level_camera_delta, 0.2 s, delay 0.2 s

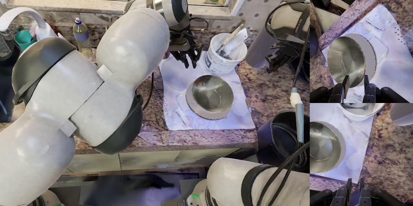R 501 559 465, 10 99 3, 94 -10 31, 19. L 218 640 524, 45 85 -27, -77 52 37, 31. Camera 844, 10 88 47, 99 -11 0

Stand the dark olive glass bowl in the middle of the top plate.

done
